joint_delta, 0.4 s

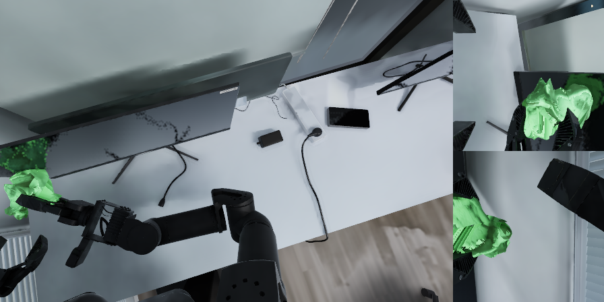R joints -29 -15 82 -107 66 30 1, 351 271 261, 56 82 9, -5 -7 100, 64. L joints 54 7 46 -159 23 47 -35, 271 336 197, 80 -21 -56, -25 -97 1, 108. Camera 198 -231 871, 20 -7 -98, -28 -96 1

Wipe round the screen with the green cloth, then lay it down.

R508504503538491491467461
